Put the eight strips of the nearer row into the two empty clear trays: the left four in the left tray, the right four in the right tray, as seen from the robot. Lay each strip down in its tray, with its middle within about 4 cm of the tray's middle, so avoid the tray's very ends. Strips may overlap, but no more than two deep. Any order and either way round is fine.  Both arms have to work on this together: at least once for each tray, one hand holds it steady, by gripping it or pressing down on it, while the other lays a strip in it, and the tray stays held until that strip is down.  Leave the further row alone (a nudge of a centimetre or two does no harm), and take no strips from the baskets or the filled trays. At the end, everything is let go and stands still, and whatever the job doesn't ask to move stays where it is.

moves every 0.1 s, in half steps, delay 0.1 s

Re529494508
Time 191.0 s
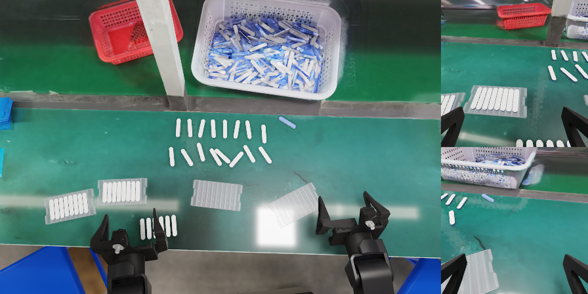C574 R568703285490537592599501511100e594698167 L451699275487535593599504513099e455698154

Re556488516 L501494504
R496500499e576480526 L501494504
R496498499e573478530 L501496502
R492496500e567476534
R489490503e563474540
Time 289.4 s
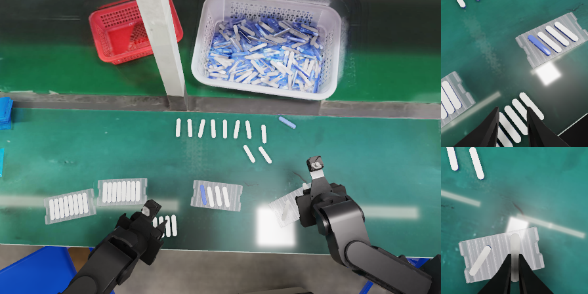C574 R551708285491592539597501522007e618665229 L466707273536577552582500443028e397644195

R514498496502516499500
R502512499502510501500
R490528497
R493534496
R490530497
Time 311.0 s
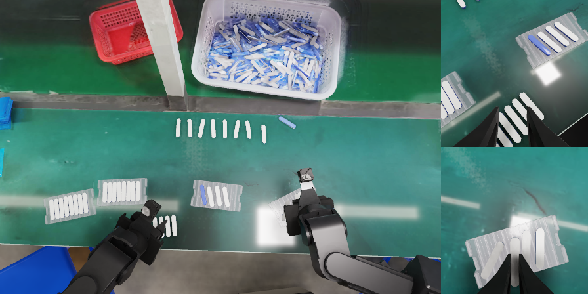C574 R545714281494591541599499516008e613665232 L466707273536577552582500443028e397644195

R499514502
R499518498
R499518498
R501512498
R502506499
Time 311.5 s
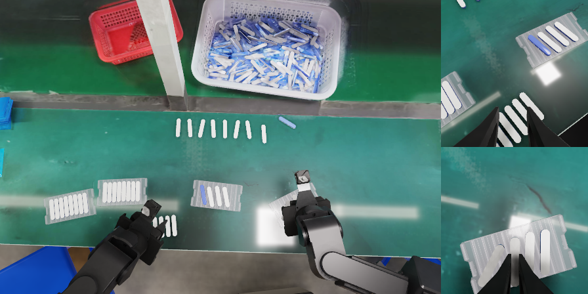C574 R544718281494591541599499517008e612666231 L466707273536577552582500443028e397644195

hold
hold
hold
hold
hold
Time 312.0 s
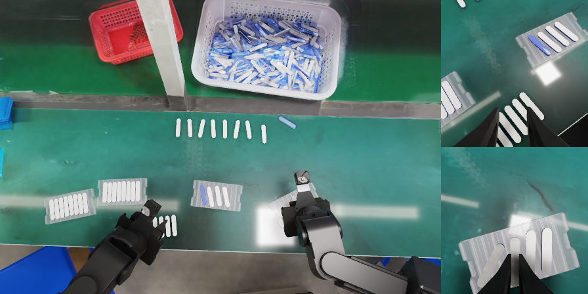C574 R544718281494591541599499516008e612667231 L466707273536577552582500443028e397644195

hold
R502500501500500500509
R500500500500500500509
R500500500500500500506
hold
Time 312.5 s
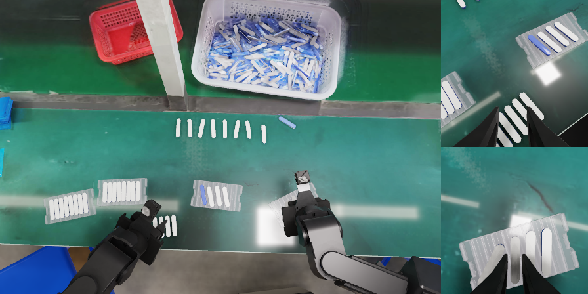C574 R544718281494591541599499516015e612667231 L466707273536577552582500443028e397644195

hold
hold
R505472506
R509446511502502499500
R521424514512492501540 L500500500500500500533
R533416514515482505540 L500500500500500500533
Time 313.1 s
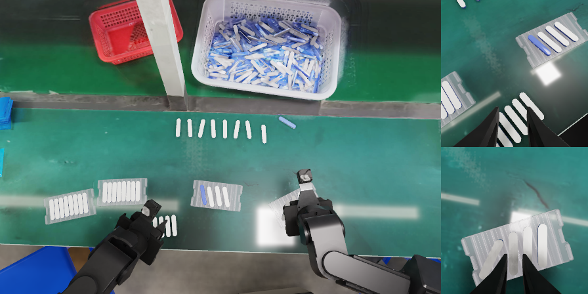C574 R545711282493591541598500517029e615664231 L466707273536577552582500443040e397644195

R537444501510488503531 L500500500500500500520
R546460501510492503512
R549468496509486505500
R567470493507488504500
R579482494506492500500
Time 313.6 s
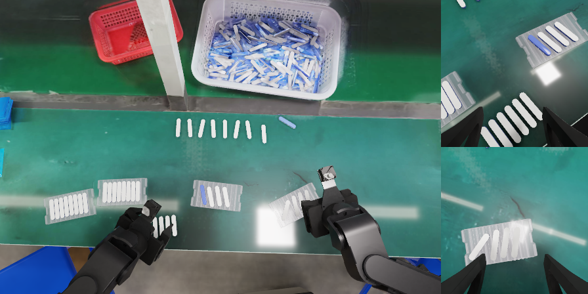C574 R558702282485588546596501529060e629656227 L466707273536577552582500443060e397644195

R556486494508490502500
R543492494506490502500
R539494495504494501500
R534492498504496501500
R520494497
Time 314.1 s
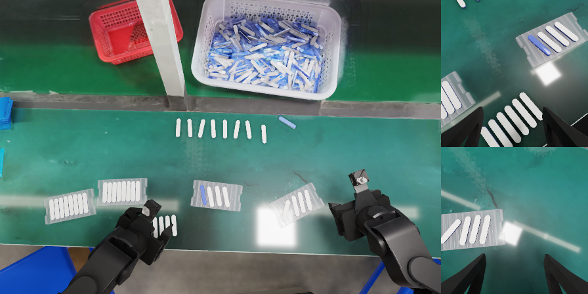C574 R568701282480586548593501536060e640651218 L466707273536577552582500443060e397644195

R516494496502496501500
R511494497504494501500
R521496498504494499500
R522498496504494501500
R521498498504494501500
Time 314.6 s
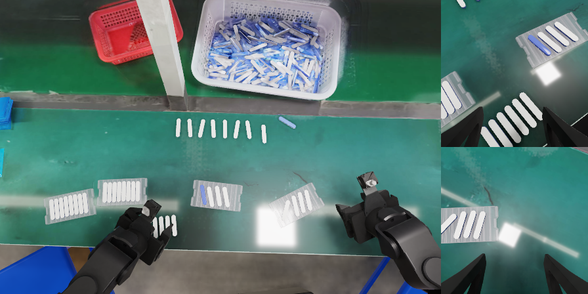C574 R571701281476584549591502541060e644648215 L466707273536577552582500443060e397644195

R521498498
R516498501
R508498500
R506500500
R506500500
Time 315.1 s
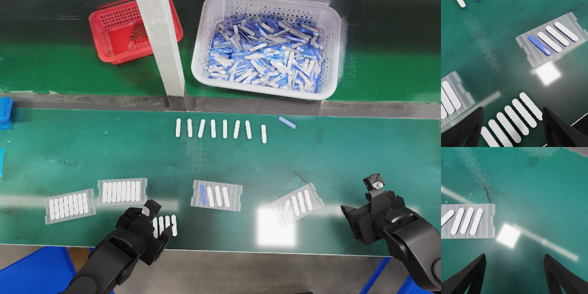C574 R573701281476584549591502542060e646646213 L466707273536577552582500443060e397644195

R506500502
R506500502
R506500502
R504498501
R504498501
R504498501
R504498501
R504498501
R504498501
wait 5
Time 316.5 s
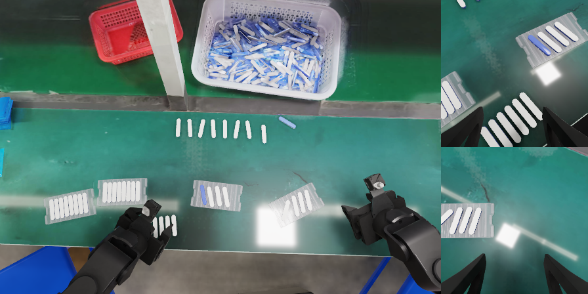C574 R574700281476584549591501542060e646646213 L466707273536577552582500443060e397644195

hold
hold
hold
hold
hold
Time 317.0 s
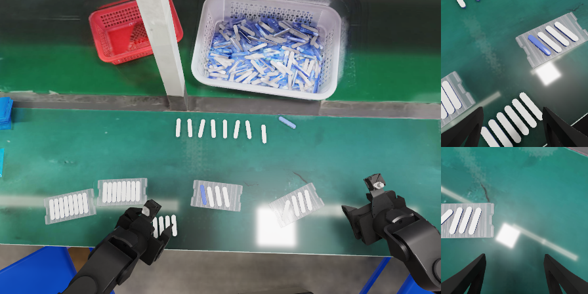C574 R574700281476584549591501542060e646646213 L466707273536577552582500443060e397644195

hold
hold
hold
hold
hold
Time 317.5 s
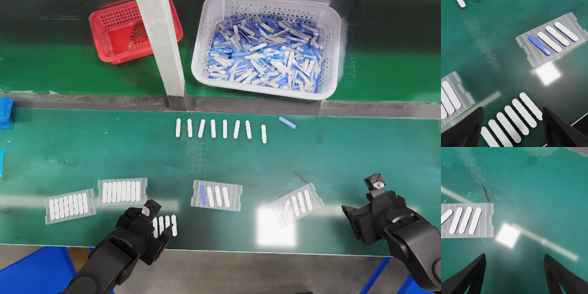C574 R574700281476584549591501542060e646646213 L466707273536577552582500443060e397644195

done
